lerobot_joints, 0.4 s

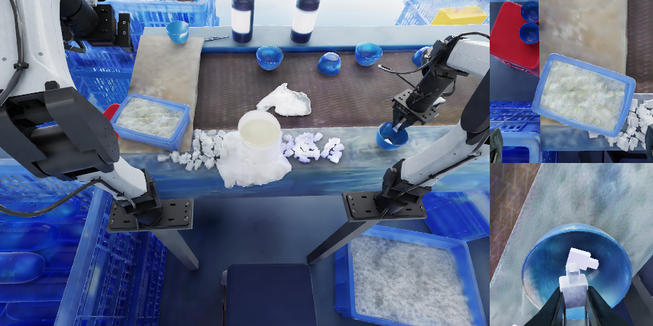R joints -20 83 54 -62 0 39, 212 -389 82, -2 0 -100, -86 -51 1, 16. L joints 13 77 97 -84 5 11, 272 358 308, 44 1 -90, 1 -100 0, 98. Camera -240 101 677, 50 -5 -86, -5 -100 3
{"right_j1.pos": -20.3, "right_j2.pos": 82.7, "right_j3.pos": 54.1, "right_j4.pos": -62.4, "right_j5.pos": 0.0, "right_j6.pos": 38.7, "right_grip.pos": 17, "left_j1.pos": 13.2, "left_j2.pos": 77.2, "left_j3.pos": 97.2, "left_j4.pos": -84.4, "left_j5.pos": 5.2, "left_j6.pos": 11.5, "left_grip.pos": 100}

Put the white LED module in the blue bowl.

{"right_j1.pos": -20.2, "right_j2.pos": 84.0, "right_j3.pos": 45.7, "right_j4.pos": -51.8, "right_j5.pos": -0.2, "right_j6.pos": 37.0, "right_grip.pos": 13, "left_j1.pos": 13.2, "left_j2.pos": 77.2, "left_j3.pos": 97.2, "left_j4.pos": -84.4, "left_j5.pos": 5.2, "left_j6.pos": 11.5, "left_grip.pos": 100}
